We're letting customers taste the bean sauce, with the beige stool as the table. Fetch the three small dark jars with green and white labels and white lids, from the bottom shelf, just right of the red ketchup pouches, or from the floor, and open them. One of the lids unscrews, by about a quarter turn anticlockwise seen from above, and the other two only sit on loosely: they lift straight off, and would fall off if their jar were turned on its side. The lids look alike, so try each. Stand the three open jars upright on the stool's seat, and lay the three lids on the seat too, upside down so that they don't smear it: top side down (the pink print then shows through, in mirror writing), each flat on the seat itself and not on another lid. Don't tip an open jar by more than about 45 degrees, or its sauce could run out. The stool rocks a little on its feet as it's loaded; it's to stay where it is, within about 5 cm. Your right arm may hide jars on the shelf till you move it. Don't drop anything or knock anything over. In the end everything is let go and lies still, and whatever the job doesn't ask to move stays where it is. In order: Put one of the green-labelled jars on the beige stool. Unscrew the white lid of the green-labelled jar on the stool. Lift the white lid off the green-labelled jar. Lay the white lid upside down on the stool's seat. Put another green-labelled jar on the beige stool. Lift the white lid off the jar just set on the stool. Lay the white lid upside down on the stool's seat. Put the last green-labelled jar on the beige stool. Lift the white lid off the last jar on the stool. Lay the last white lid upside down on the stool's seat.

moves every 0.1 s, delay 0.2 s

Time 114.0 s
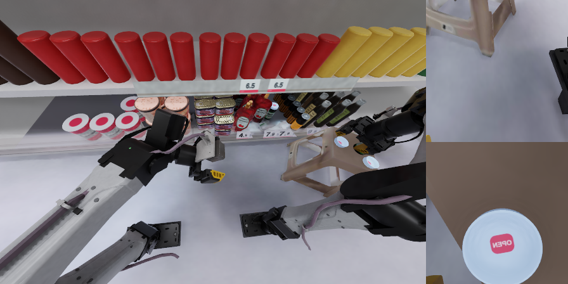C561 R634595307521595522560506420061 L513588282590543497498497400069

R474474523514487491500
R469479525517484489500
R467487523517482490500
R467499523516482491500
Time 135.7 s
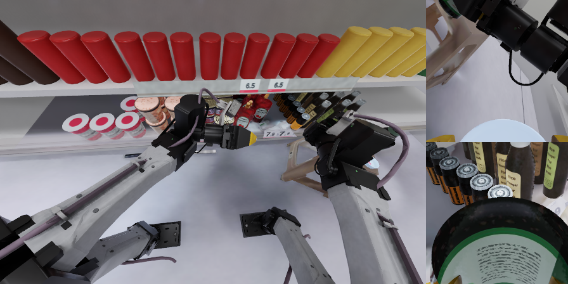C561 R605589316552539575581504442042 L534574297600509495505417445046

R549469500507538495490 L512497505481496498490
R550469499507538495490 L512495505482496497490
R550469499507538494490 L512493505483496497490
R551473496507534494490 L512492505483496497490
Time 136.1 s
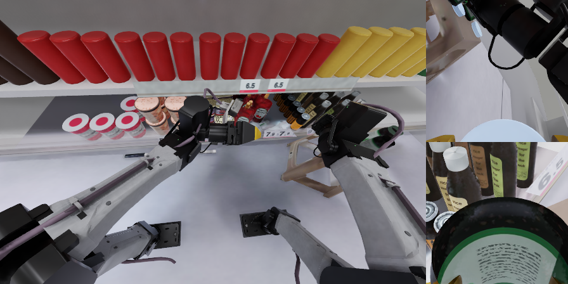C561 R618588321572541557561502421042 L537573299600505497503409459046

R552476493506530494490 L513492506483496497490
R552479490506523495490 L513488507484496496490
R554480487506518494490 L513486507485496496490
R539479487505514494490 L510485506490497496490
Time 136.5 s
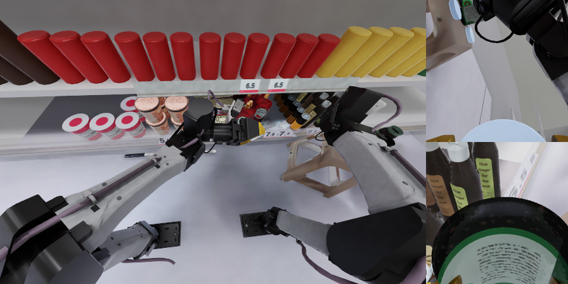C561 R631587326582540540543501410042 L540573301600502500502403476046

R529487492504510494490 L510483505491497495490
R523492497504508494490 L510482505492497495490
R521494496503508494490 L509484505492497496490
R516501492501508496490 L510483505492497496490
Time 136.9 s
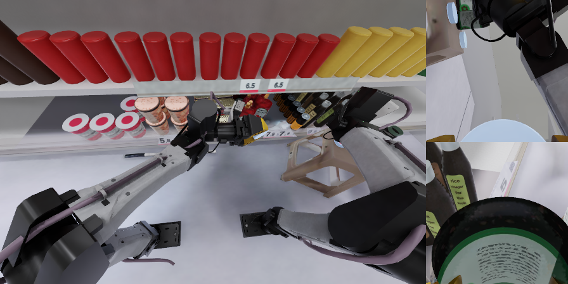C561 R641588325585539535536504407042 L543573302600500504500401489046

R512503490501508496490 L511482506491497495490
R510502488501508496490 L510483505493498496490
R509507486499508497490 L509484505493497496490
R509507485499508497490 L509483504493497496490
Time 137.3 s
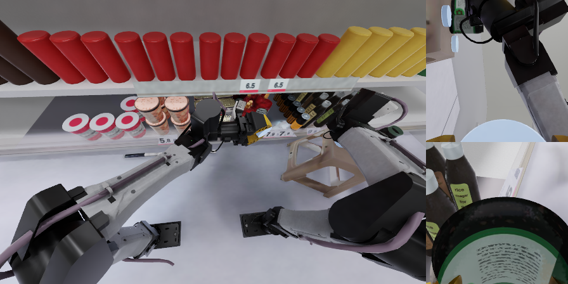C561 R643589327586536536537506407042 L545572304600498506498400499046

R508507485499508497490 L510483504493497496490
R509503486499509497490 L508484503496498496490
R509503486499509497490 L508484504496498496490
R509502485500509496490 L508483504495498495490
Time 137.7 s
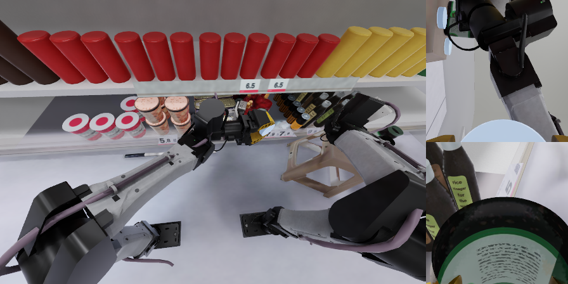C561 R643593326586537536537506407042 L547571305600497509496400508046

R508504484500509496490 L510483504493498495490
R508502484499509497490 L508484503495498496490
R508500485498509497490 L505485502498499497490
R508500485498509497490 L504486501
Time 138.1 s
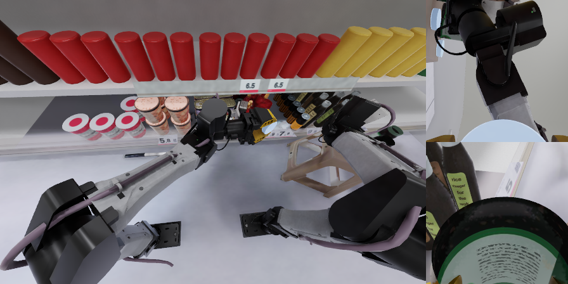C561 R643594326586536537537507407042 L549570306599496512494401515046

R508500485498509497490 L503486500
R508500485498509497490 L503487500
R508500485498509497490 L503487500502499498490
R508500485498508497490 L503490500
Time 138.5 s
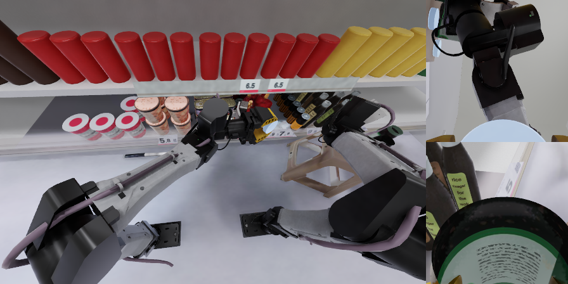C561 R643594326586536537537507407042 L549569307599495512493402517046

R507500487498507498490 L502494499
R505500490498506498490 L501497500
R503499494499504499490
R501499497
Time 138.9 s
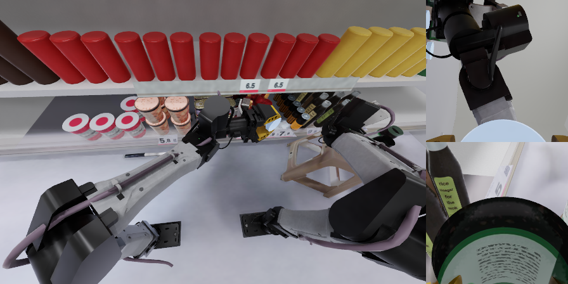C561 R645594324588535532532505405042 L550567307599493513491402515046

hold
hold
R500498501
hold
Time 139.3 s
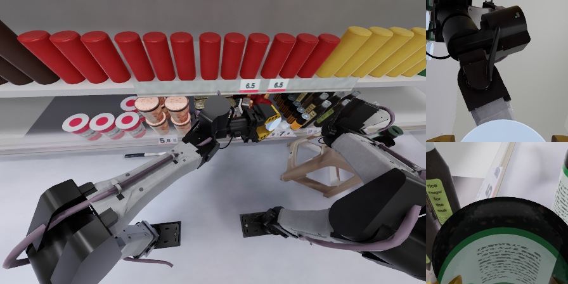C561 R645594322589534529530504405042 L550566307599493513491402515046

R500498501
R500498501
R500498501
R500498501
R500498501
R500498501
R500498501501499500533
R500498501501499500533
R500498501501499500518
R499499502
R499499502
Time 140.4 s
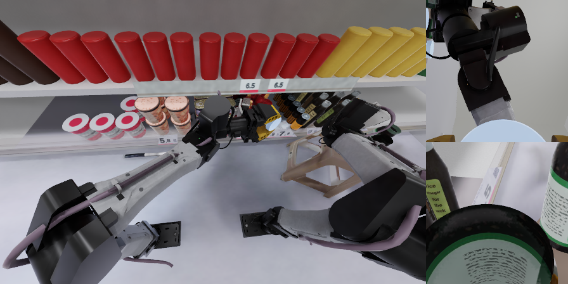C561 R646594322589534529529504404074 L550566307599493513491402516046

R499499502
R497497504
R495496507
R491489504
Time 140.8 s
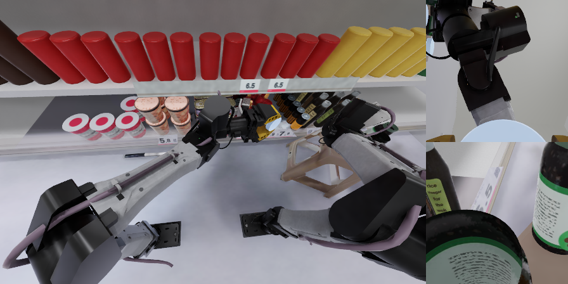C561 R645595322589534529530504405074 L550566307599493513491402516046

R487484500
R480475497
R476465496
R472462494504499498500
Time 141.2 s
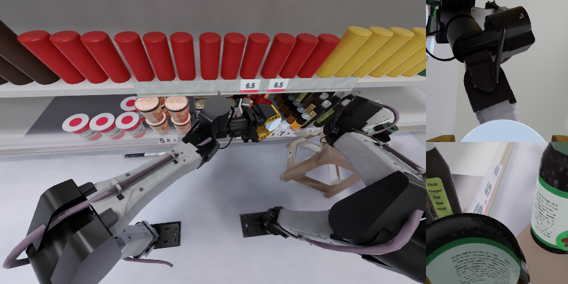C561 R644593322589536529530502405074 L550566307599493513491402516046

R470464492504497497500
R466472490505492497500
R463479490505488497500
R459494490504482498500
